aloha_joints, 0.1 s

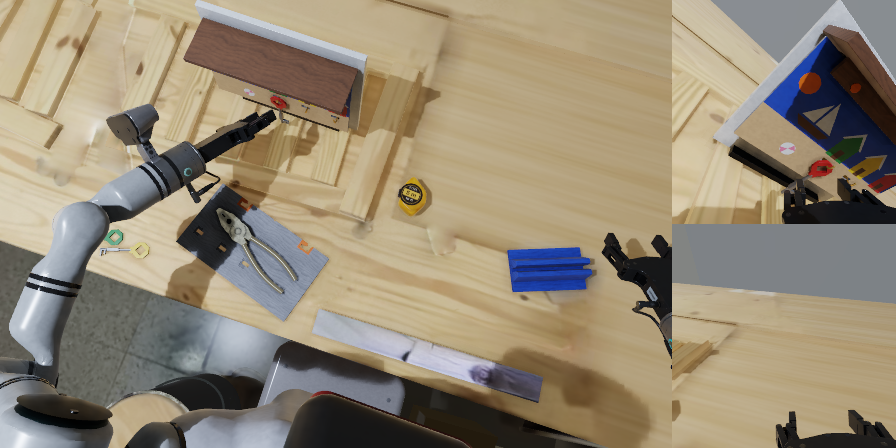R joints 10 112 -47 -116 -131 -89 149, 422 -333 159, 79 19 -58, 26 -96 4, 64. L joints 5 -94 88 92 89 36 -173, 454 283 111, 83 -40 -39, -3 -73 69, 43. Camera 173 51 794, 21 7 -97, 32 -95 0
[0.086, -1.636, 1.530, 1.607, 1.545, 0.634, -3.018, 0.67, 0.172, 1.962, -0.817, -2.016, -2.282, -1.561, 2.595, 1.00]

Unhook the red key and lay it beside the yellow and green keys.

[0.088, -1.666, 1.539, 1.619, 1.566, 0.601, -3.025, 0.68, 0.172, 1.962, -0.817, -2.016, -2.282, -1.561, 2.595, 1.00]
